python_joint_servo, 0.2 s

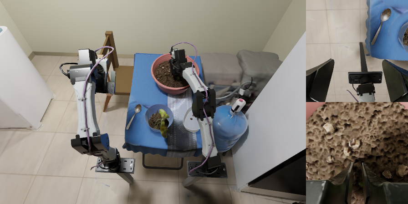R joints 17 141 130 -32 0 -1, 605 -69 109, 69 21 -69, 30 -96 1, 15. L joints 11 86 111 -87 6 11, 279 291 317, 48 -2 -88, -3 -100 1, 87. Camera -176 32 988, 52 3 -86, 4 -100 0
right.servo_j([0.291, 2.466, 2.274, -0.566, -0.003, -0.012])
right.gripper.move(0.015)
left.servo_j([0.186, 1.502, 1.940, -1.518, 0.106, 0.184])
left.gripper.move(0.087)

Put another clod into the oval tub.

right.servo_j([0.283, 2.300, 2.183, -0.680, -0.023, -0.027])
right.gripper.move(0.000)
